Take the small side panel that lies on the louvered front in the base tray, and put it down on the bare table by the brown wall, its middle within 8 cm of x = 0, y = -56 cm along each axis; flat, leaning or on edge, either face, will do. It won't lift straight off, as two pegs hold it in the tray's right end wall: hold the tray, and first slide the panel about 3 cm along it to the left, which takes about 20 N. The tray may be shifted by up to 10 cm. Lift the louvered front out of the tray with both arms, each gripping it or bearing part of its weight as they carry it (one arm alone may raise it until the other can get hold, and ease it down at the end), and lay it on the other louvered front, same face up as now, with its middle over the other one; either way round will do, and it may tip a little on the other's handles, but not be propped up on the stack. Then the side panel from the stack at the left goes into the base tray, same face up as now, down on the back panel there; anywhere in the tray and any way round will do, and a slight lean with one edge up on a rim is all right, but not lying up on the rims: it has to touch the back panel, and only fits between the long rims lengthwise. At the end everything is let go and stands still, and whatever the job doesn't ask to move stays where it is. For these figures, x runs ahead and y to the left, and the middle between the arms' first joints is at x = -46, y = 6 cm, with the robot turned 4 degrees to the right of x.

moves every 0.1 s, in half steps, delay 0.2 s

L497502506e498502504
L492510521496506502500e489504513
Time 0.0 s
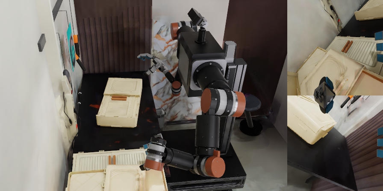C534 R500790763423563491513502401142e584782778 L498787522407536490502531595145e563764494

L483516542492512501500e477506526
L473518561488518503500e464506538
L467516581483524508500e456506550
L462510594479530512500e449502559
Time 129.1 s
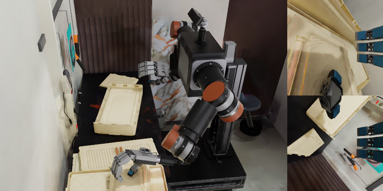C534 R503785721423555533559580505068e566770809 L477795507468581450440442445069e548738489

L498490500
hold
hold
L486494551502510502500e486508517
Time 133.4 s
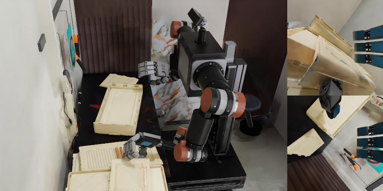C534 R503785721423555533559580505069e566770809 L488804537491539408454417469057e567778526

L497500492
L497500494
L499500494
L499500494
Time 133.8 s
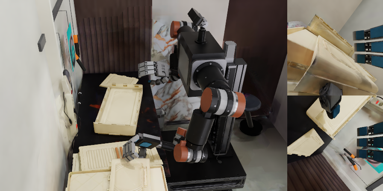C534 R503785721423555533559580505069e566770809 L487804535491539408454417469057e567778525

L499500494
L499500494
L498500496
L498500496
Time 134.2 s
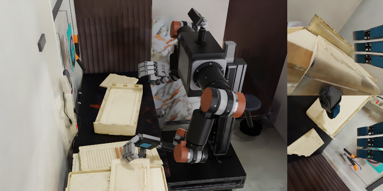C534 R503785721423555533559580505069e566770809 L487804534491539408454417469057e567778524

L498500496
L498500496
L498500496
L499500494
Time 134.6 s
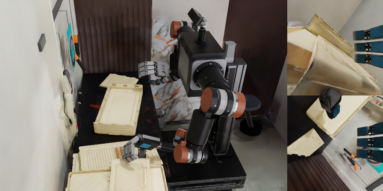C534 R503785721423555533559580505069e566770809 L487804533491539408454417469057e567777523

L499500494
L498500496
L498500496
hold
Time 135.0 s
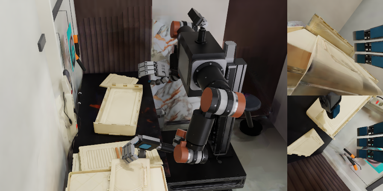C534 R503785721423555533559580505069e566770809 L487804532491539408454417469057e567777523

hold
hold
hold
L500496500500500500460
L500492500500500500460
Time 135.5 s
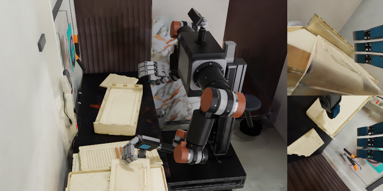C534 R503785721423555533559580505069e566770809 L487804532491539408454417469057e567777522

L500494500500500500490
L500496500500500500484
hold
L500498500
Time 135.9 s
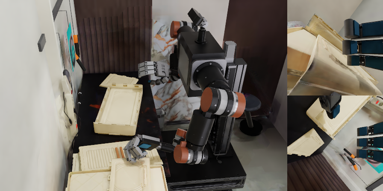C534 R503785721423555533559580505069e566770809 L487803532491539408454417469000e567777522

L500494500
L500492500
L500480500
L500470500
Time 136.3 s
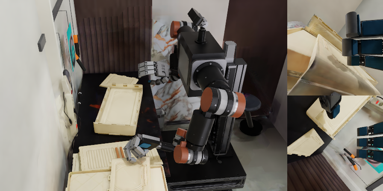C534 R503785721423555533559580505069e566770809 L487801532491539408454417469000e566776521

L498448500497500506500
L500428500493500511500
L500424500493500513500
L498424500492500515500
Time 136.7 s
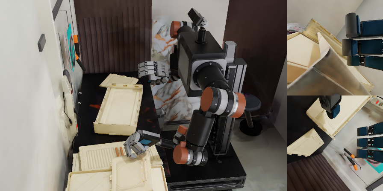C534 R503785721423555533559580505069e566770809 L487791532490536407457414472000e565775517

L498424500493502513500
L500424500493502513500
L500456500495500508500
L500490500
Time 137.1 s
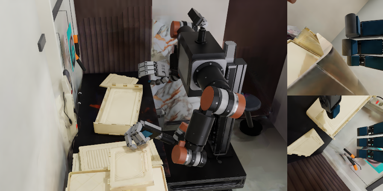C534 R503785721423555533559580505069e566770809 L486776532486530405465409476000e563772513

hold
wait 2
L495500506500502502500e498500502
L485496525502510504500e495500506
L473492549504522504500e491498507
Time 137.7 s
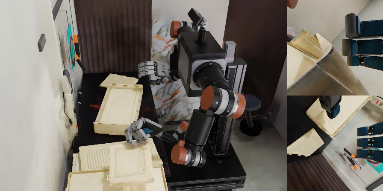C534 R503785721423555533559580505069e566770809 L486773532485528405467408478000e562771513

L464488575505532507500e485496510
L457484598505540509500e480496518
L457482622505546509500e476496522
L461482641505552507500e473494525
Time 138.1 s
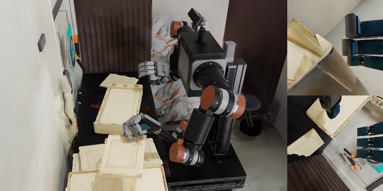C534 R503785721423555533559580505069e566770809 L480771545466530411467407481000e560771514

L467482655504558504500e471492525
L478486667502560502500e469490527
L493490672500562500500e469488531
L507496674496564498500e469486529
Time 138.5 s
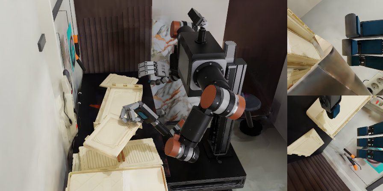C534 R503785721423555533559580505069e566770809 L471768582428532439464407494000e553769520

L520506667492562495500e469484531
L531514658491558493500e469484531
L541520645489554491500e471484531
L545528626485548488500e473482527
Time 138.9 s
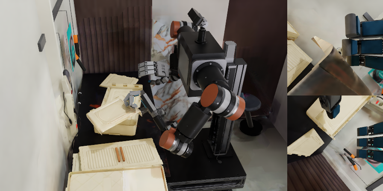C534 R503785721423555533559580505069e566770809 L476769619409534478462409515000e546766526

L545532607483542488500e475482525
L543534589483536490500e479484524
L537532568485530490500e482486520
L531528550487522491500e486488517
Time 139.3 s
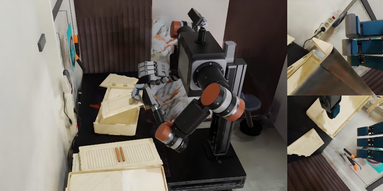C534 R503785721423555533559580505069e566770809 L485777643409542504463416539000e541763532

L522520535490514495500e491492513
L512512519494508497500e495496508
L503504506e498498502
hold
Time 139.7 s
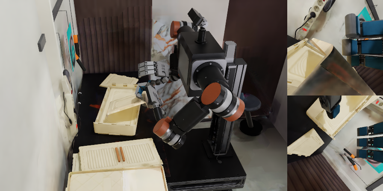C534 R503785721423555533559580505069e566770809 L490782651413547512464421549000e539761535

hold
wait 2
L500508500500500498500
L500516500501500494500
L502518500501502494500
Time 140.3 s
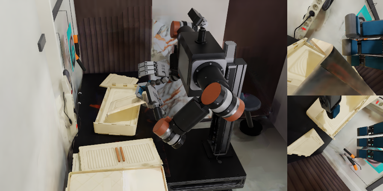C534 R503785721423555533559580505069e566770809 L490782651413548512463421549000e539761535

L502518500499502494500
L500518500499500494500
L500518500501500494500
L500520500501500492500
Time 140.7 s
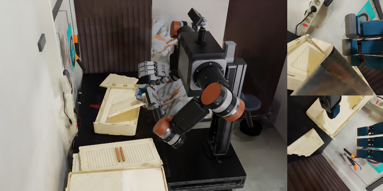C534 R503785721423555533559580505069e566770809 L490786651415552512460423550000e539761536

L500518500499500494500
L500516500499500494500
L502518500499500492500
L502520500499500490500
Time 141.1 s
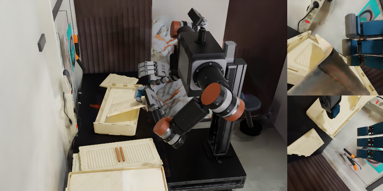C534 R503785721423555533559580505069e566770809 L490789651418556512457425550000e540762536

L502520500499500490500
L502518500497500492500
L502518500497500492500
L500514500499498494500
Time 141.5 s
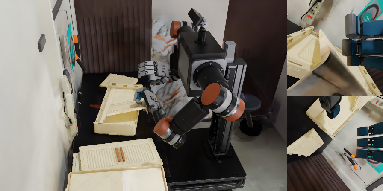C534 R503785721423555533559580505069e566770809 L491793651422561511452429551000e540762537

L500514500499498492500
L502518500499500490500
L502518500499500490500
L502518500499500492500
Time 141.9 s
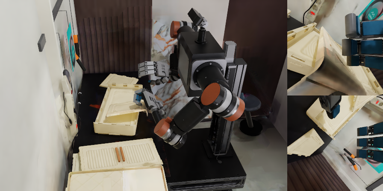C534 R503785721423555533559580505069e566770809 L491797651426566510447433551000e541763537

L502516500499500492500
L502514500499500492500e510508499
L502510500499500494500e510508499
L500512498499498494500
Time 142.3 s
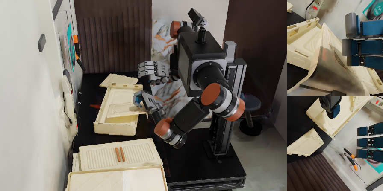C534 R503785721423555533559580505069e566770809 L491800652430571509443437552000e541763537

L500512500499500494500
L502510500
L502510500499500494500
L502510500499500494500
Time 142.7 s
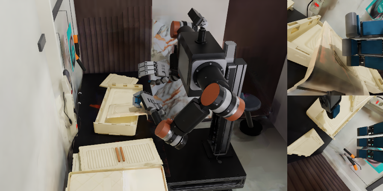C534 R503785721423555533559580505069e566770809 L491802651432573508441439552000e542764537

L500500500500500500500
hold
hold
hold
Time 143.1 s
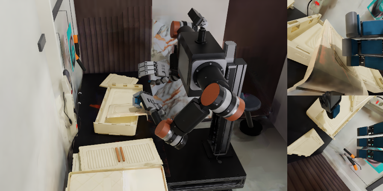C534 R503785721423555533559580505069e566770809 L491802652433574508440440552000e542764538

hold
L502514500499500494540
L502526498499500490540
L502532498499500490540
L504532498497500490536
L504526498497500492528
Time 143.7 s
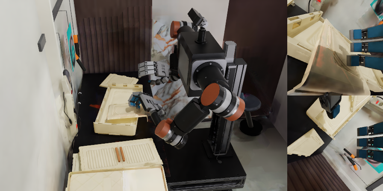C534 R503785721423555533559580505069e566770809 L491806651437577508437443552042e542764538

L514514498498500496518
L525506497500500498513
L527502495500500498512
L525500495500500498509
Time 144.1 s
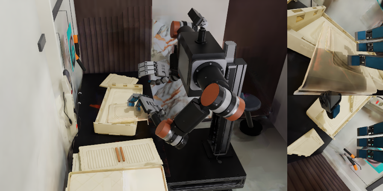C534 R503785721423555533559580505069e566770809 L493809651439579507435445553059e543765538

L523500494500500498509
L521502496500500498509
L518502498500500498509
L518502498500500500509
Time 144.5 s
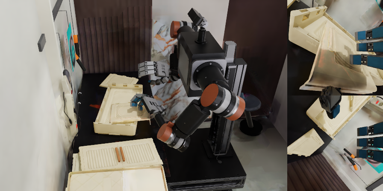C534 R503785721423555533559580505069e566770809 L498808650439579507435446553060e546767535

L517502496500500500509
L515502496500500498509
L510502497500500498509
L510502499500500498508
